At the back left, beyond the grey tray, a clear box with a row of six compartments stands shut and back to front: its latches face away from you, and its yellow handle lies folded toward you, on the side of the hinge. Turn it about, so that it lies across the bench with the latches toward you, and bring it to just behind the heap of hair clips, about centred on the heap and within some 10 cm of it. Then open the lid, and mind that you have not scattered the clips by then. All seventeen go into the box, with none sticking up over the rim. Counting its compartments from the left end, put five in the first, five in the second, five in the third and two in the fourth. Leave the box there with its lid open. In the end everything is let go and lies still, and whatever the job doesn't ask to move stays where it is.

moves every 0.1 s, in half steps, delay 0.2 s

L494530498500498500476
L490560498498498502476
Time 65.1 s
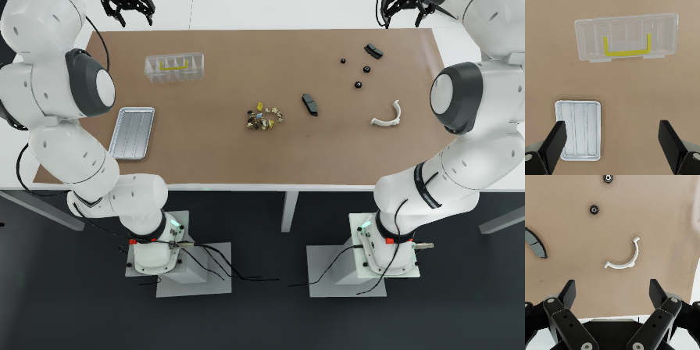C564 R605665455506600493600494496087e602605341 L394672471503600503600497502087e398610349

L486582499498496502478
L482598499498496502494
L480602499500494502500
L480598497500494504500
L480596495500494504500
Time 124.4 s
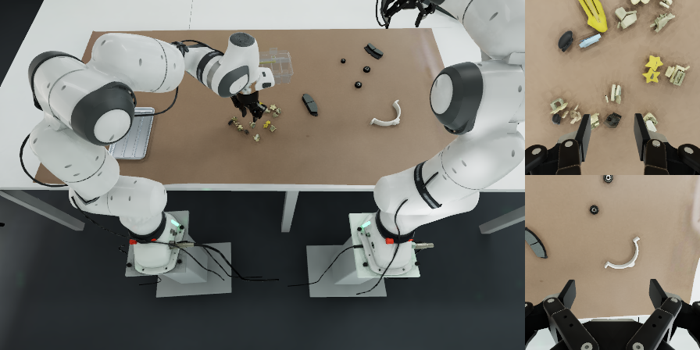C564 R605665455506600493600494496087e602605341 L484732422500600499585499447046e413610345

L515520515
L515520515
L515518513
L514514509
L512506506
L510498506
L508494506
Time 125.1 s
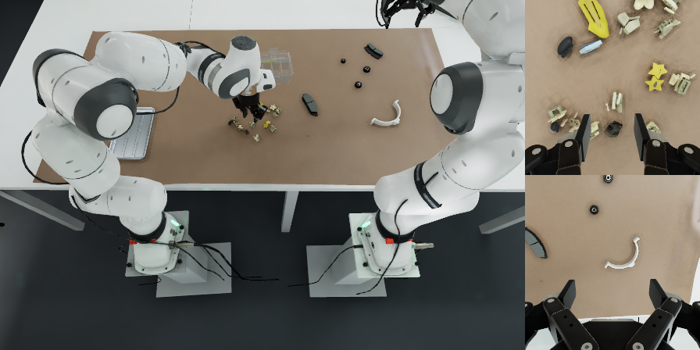C564 R605665455506600493600494496087e602605341 L485735423500600500585500447046e414610348

L508492506
L506494506
L506494504
L506494504
L506494504
L506494504
L506494504
L504496504
L502498502
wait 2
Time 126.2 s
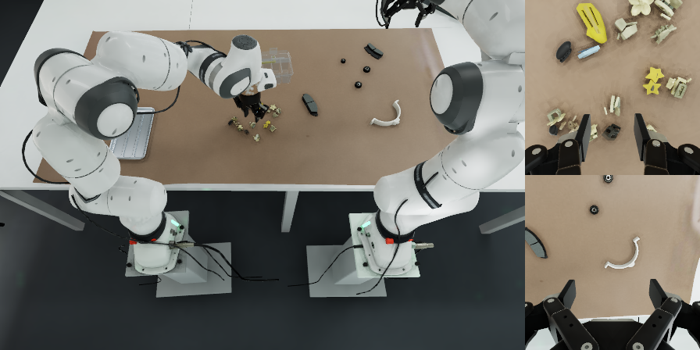C564 R605665455506600493600494496087e602605341 L486735424501600501585500447046e414611349

hold
L500518500
L500530500
L500540498
L504534500
L504532500
L502526500
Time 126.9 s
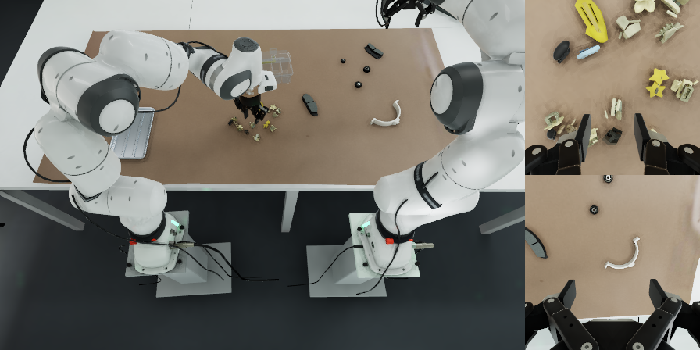C564 R605665455506600493600494496087e602605341 L486738424499600500585500447046e414611351

L500522502
L498520502
L498522502
L496522502
L496522500
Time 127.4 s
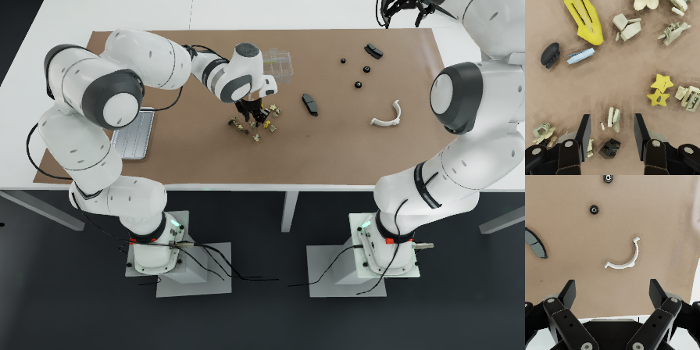C564 R605665455506600493600494496087e602605341 L487743424500600499585500447046e414613355

L496516500
L496510500
L494506500
L494502500
L494502500
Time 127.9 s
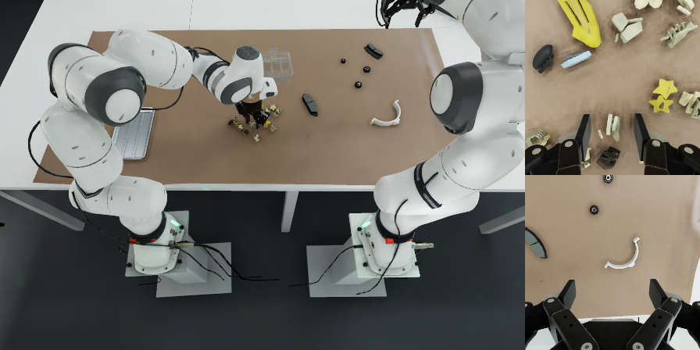C564 R605665455506600493600494496087e602605341 L487745424500600499585499447046e415614357

L494502500
L494502500
L494502500
L494502500
L494500498
L496498496
L498496498
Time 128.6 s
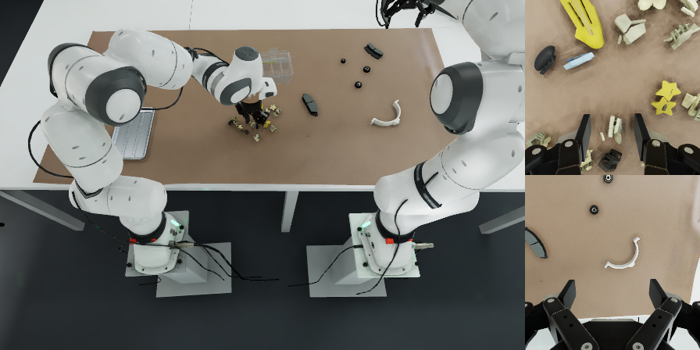C564 R605665455506600493600494496087e602605341 L487746424500600499585499448045e415614357

L498496498
L498496498500500500460
L498496498500500500460
L498496498500500500460
L498496496500500500472
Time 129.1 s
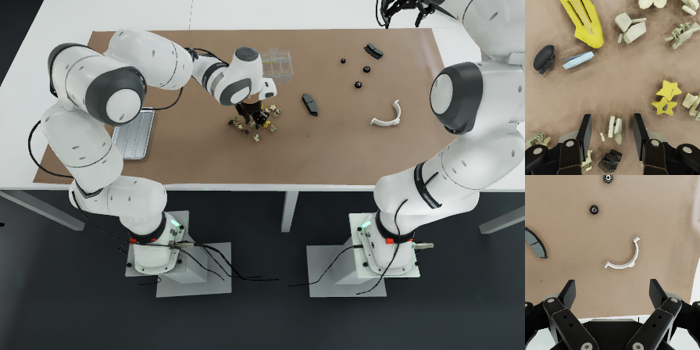C564 R605665455506600493600494496087e602605341 L487746424500600500585499448036e415614357

L498498496500500500480
L498498496500500500480
L498498496500500500480
L498498494
L498498494
L498498496
L498498496
L498460496
L498424496
L498404494500516500490
L496392492500532502490
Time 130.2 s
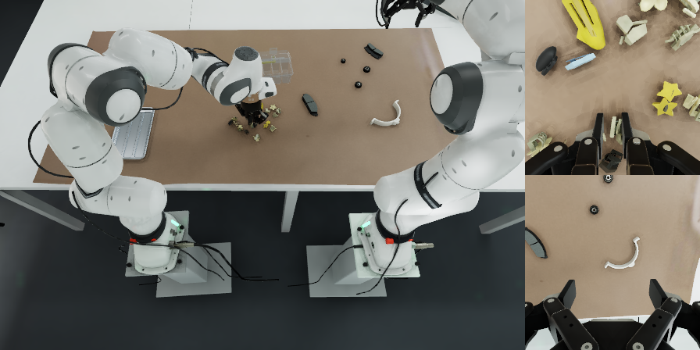C564 R605665455506600493600494496087e602605341 L487745425501600500585499448020e415613356

L496394490500544502490
L496402490498550502490
L496414492498552500490
L498424496496552500490
L498432502496552500490
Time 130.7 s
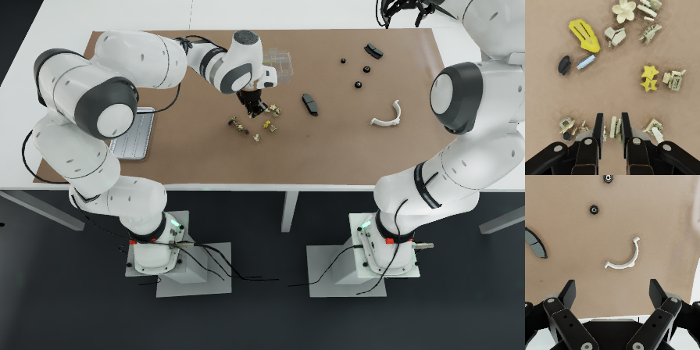C564 R605665455506600493600494496087e602605341 L487730426500600502573501431020e414610348

L498436506496552500490
L498438510494554500490
L498438512494554500490
L498438512494552498490
L499436514494552498490
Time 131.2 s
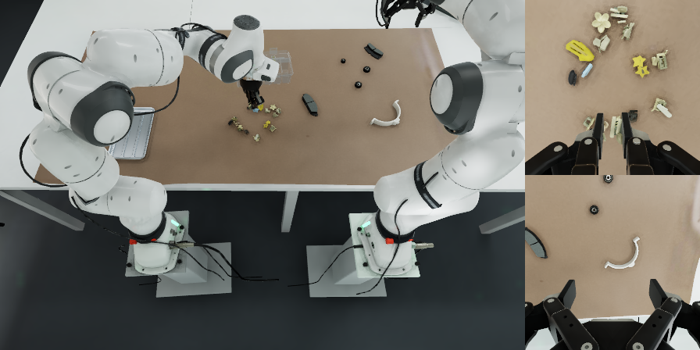C564 R605665455506600493600494496087e602605341 L487721429499600502546502411020e413609345

L498438512494552498490
L498438512494554498490
L500438512494554498490
L500438512494554498490
L500452506494538498490
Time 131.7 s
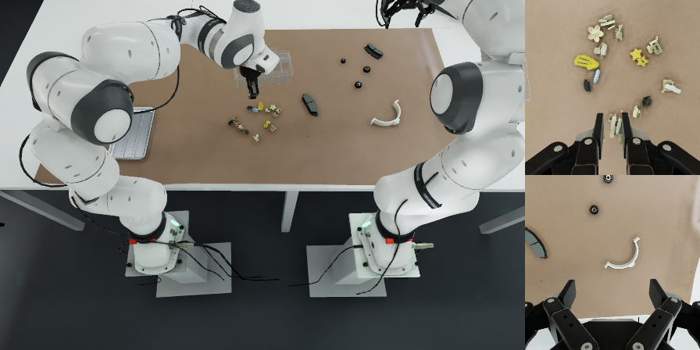C564 R605665455506600493600494496087e602605341 L488712433499600502515503401020e413609345

L500466500494522498490
L498480494494512498490
L498488490494508498490
L498490490494506498490
L498490490494504498490
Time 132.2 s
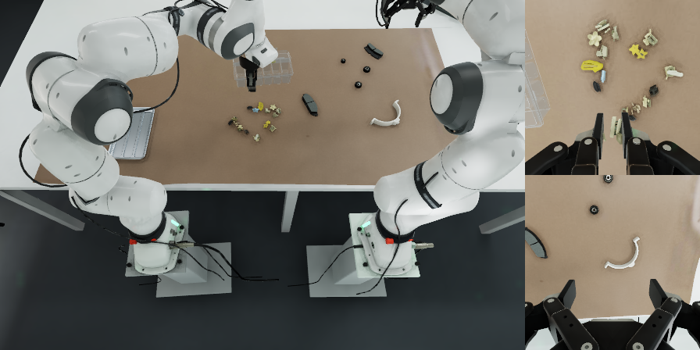C564 R605665455506600493600494496087e602605341 L488706435499600503497503400020e413609345

L498490490494504498490
L498490490494504498490
L498490490494504498490
L498490490494504498490
L498490490494504498490
L498488492494504498490
L498490494
L500492496
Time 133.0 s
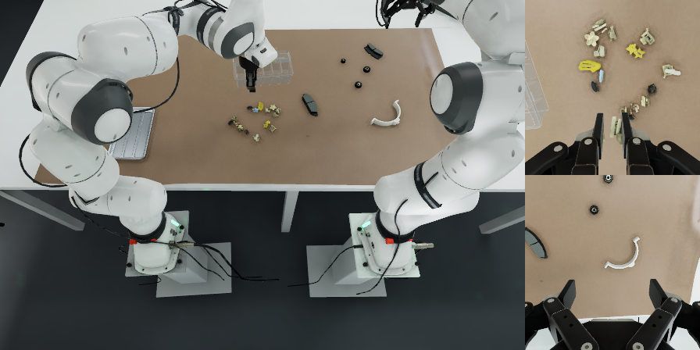C564 R605665455506600493600494496087e602605341 L488706435499600501495501400020e413609345

L502494496
L502496496
L502496496
L502496496
L502496496
L500496496
hold
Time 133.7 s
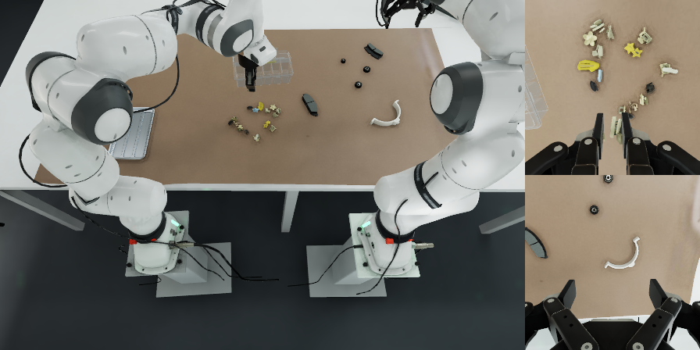C564 R605665455506600493600494496087e602605341 L488705434500600500494500400020e413609345

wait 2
L491510524500496500490
L482520553500494500490
L477532577500492500490
L483532573500494500490
L487542585500494500490
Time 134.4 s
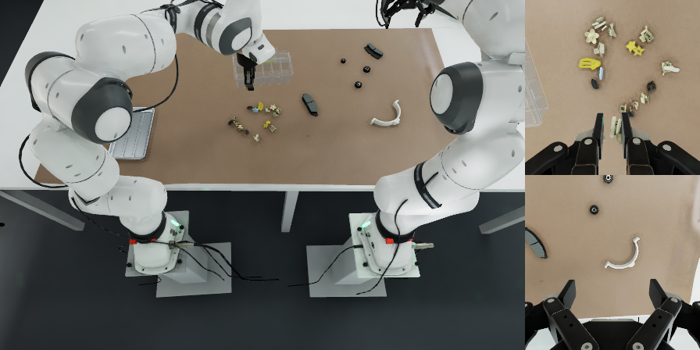C564 R605665455506600493600494496087e602605341 L486705436500600500496500400020e412610346

L489550592502494500490
L488554605502494502490
L493546588504494502490
L493548590502494502490
L492546596504492502490
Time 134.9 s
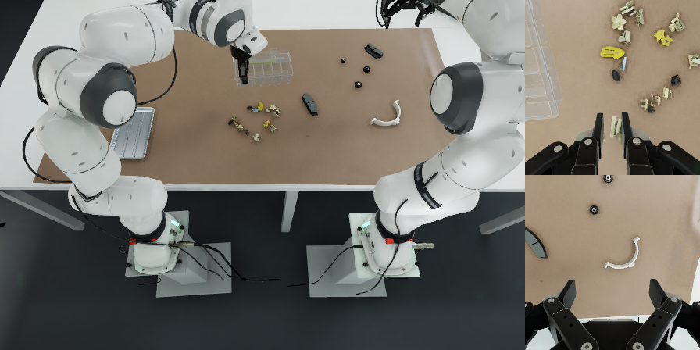C564 R605665455506600493600494496087e602605341 L481709448501600498501498400020e412612355

L486548605504490502490
L491542588504490502490
L491544592504490502490
L492542596504490504490
L490540598504488504490
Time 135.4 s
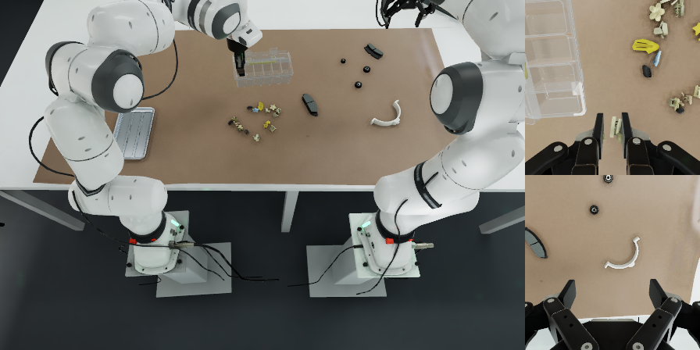C564 R605665455506600493600494496087e602605341 L477714461502600498504498400020e411617366

L491538588502488504490
L495548572502490504490
L498552558502492506490
L500554548502494506490
L502550540502494506490
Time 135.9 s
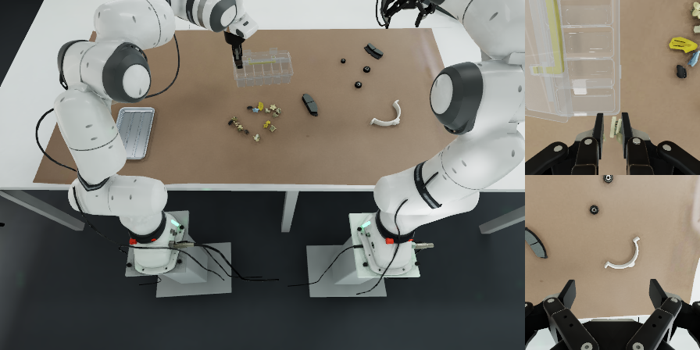C564 R605665455506600493600494496087e602605341 L474718474503600499508499400020e411623375

L503546534502494506490
L503544528504496508490
L505544524504496508490
L505544522504496508490
L507544522506496506490
